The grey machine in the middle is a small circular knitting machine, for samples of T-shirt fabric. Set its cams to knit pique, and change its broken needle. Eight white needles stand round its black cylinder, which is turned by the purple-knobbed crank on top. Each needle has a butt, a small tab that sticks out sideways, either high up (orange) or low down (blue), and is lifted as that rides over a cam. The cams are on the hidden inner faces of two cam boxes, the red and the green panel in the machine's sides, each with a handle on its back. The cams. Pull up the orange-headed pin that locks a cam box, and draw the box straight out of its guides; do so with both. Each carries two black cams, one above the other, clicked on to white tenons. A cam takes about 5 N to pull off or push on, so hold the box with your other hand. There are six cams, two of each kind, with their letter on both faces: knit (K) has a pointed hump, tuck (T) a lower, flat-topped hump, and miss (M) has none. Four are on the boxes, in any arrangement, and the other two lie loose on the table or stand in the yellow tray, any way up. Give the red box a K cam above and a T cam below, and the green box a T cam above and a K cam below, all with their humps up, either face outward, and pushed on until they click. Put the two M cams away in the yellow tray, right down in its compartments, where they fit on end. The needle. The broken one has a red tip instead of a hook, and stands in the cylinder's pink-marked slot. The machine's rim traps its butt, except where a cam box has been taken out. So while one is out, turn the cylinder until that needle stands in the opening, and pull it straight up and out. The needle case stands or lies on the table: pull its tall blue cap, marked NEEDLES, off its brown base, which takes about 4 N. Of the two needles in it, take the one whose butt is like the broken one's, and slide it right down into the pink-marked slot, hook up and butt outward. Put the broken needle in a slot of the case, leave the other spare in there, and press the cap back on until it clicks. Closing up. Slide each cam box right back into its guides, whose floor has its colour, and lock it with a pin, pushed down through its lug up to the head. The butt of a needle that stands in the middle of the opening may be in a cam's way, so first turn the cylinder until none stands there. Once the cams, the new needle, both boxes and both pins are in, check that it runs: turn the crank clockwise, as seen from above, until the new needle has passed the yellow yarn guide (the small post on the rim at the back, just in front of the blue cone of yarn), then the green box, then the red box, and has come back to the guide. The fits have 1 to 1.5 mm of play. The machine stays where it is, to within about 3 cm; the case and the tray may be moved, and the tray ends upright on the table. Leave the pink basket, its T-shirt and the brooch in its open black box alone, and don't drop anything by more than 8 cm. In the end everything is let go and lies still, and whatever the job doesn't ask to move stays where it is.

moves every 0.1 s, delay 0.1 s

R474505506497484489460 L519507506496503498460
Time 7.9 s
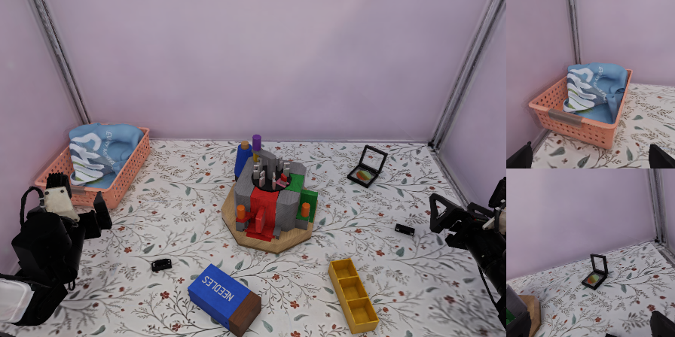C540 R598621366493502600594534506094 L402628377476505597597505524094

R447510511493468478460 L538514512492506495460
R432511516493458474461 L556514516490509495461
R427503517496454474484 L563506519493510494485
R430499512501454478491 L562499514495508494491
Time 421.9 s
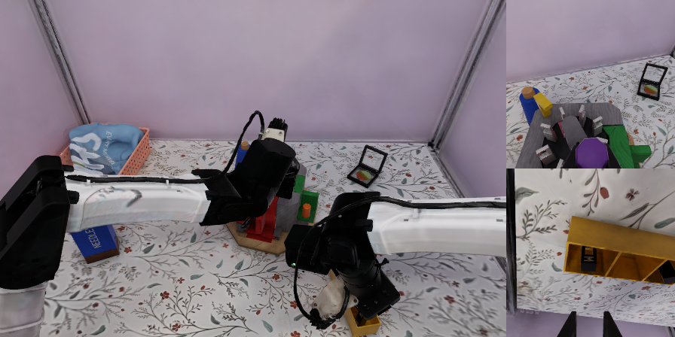C540 R552646327537592514462501592021 L512614389529533590595500469021

L488499499
L488499499
L488499499
L490499499
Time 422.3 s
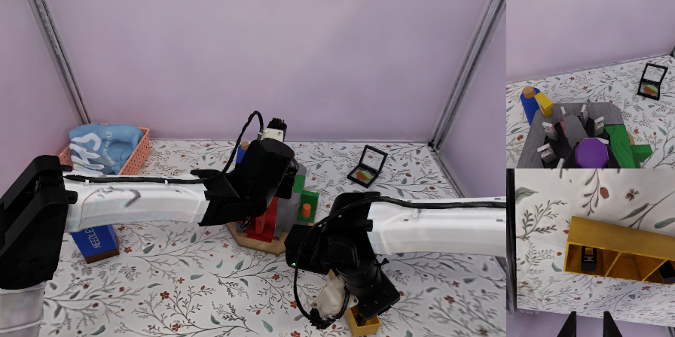C540 R552646327537592514462501592021 L511614389529533590595500469021

L494499500
L497499500
L498499500
L498499500
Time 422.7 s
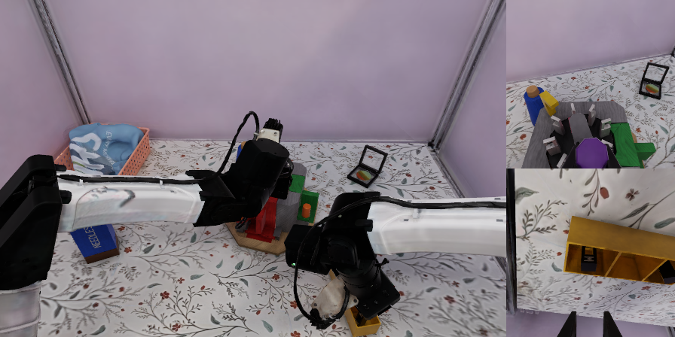C540 R552646327537592514462501592021 L510614389530533590595500468021

hold
hold
L499499500499500500530
L499499500499500500530
L489498482498498502523
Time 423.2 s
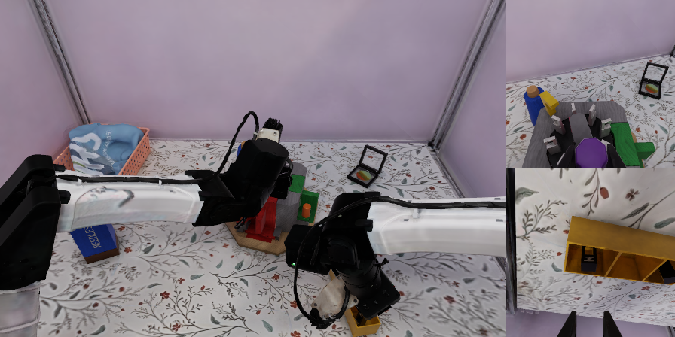C540 R552646327537592514462501592021 L510613388531533589595499468049

L479502465497496506500
L481487454498498504500
L486467452500499500500
L491470473
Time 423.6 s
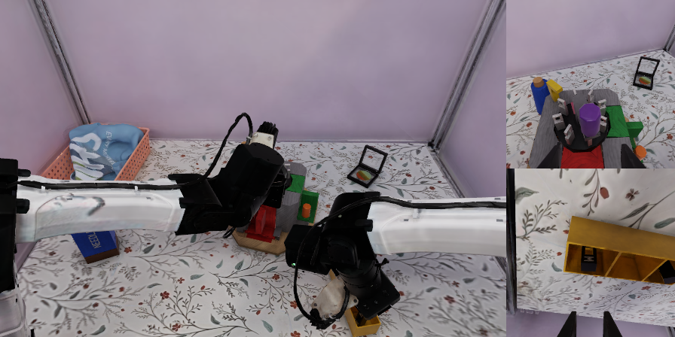C540 R552646327537592514462501592021 L507606375534534588593499464049

L491488490501496501500
L494508503500495504500
L496517508499494506500
L497517508499495505500
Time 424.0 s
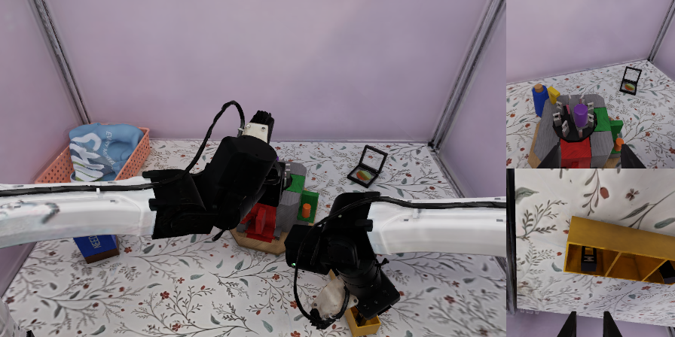C540 R552646327537592514462501592021 L506599370536531588593496463049

L498516508499495505500
L499515508499496504500
L500512507499497503500
L500504505
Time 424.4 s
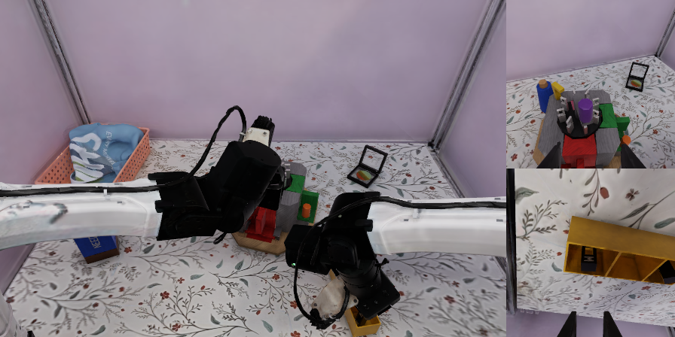C540 R552646327537592514462501592021 L505604371532534588594500466049

L499496504
L500491502
L501492501
L501495500
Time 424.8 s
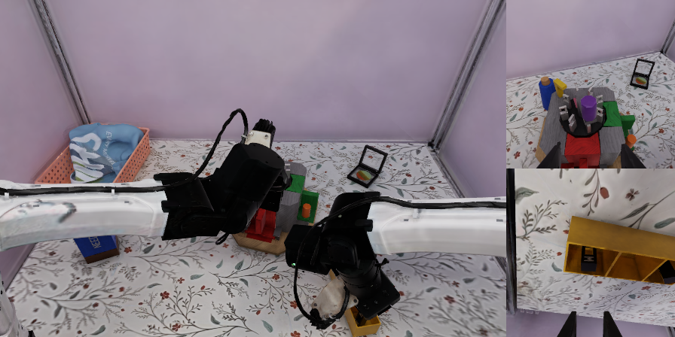C540 R552646327537592514462501592021 L505604372531534589594500467049

L501497500
hold
hold
hold
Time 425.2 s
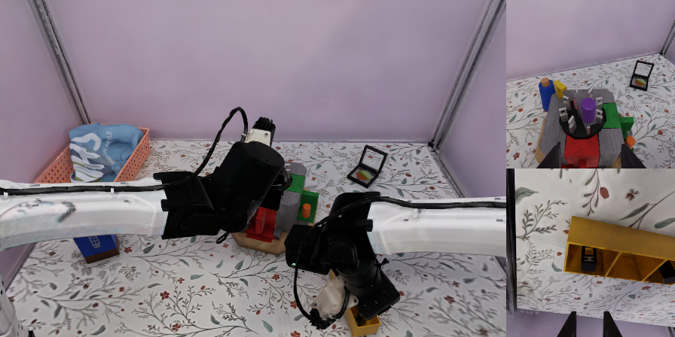C540 R552646327537592514462501592021 L505604372531534589594500467049

hold
hold
hold
hold
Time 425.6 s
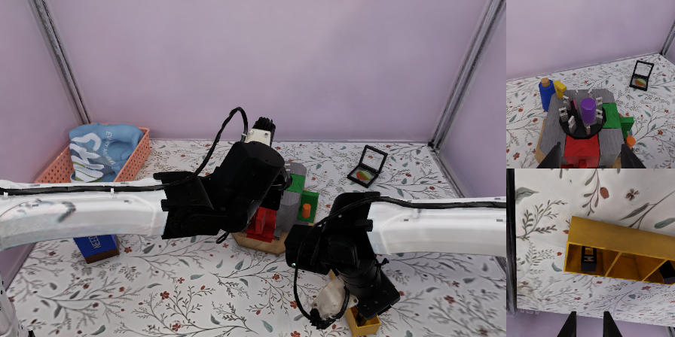C540 R552646327537592514462501592021 L505604372531534589594500467049

hold
hold
hold
hold
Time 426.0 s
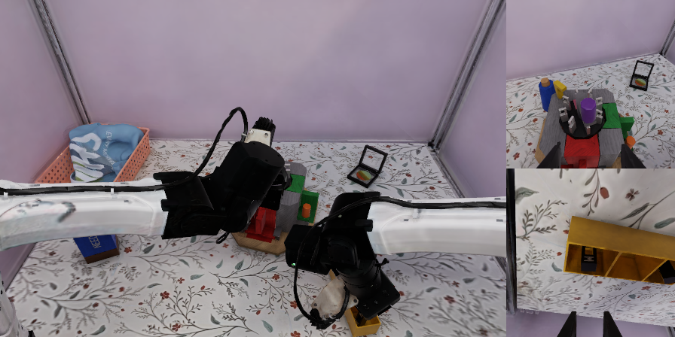C540 R552646327537592514462501592021 L505603372531534589594500467049

hold
hold
hold
hold
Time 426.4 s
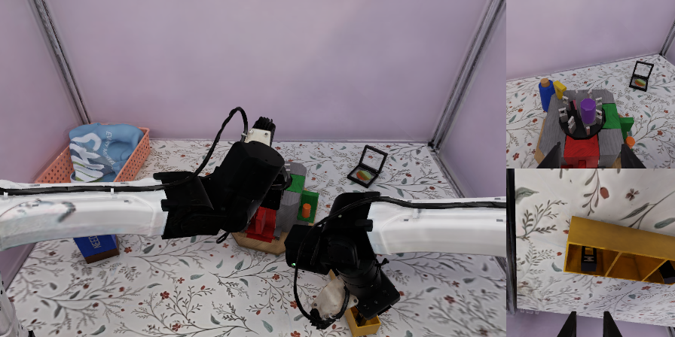C540 R552646327537592514462501592021 L505603372531534589594500467049

done
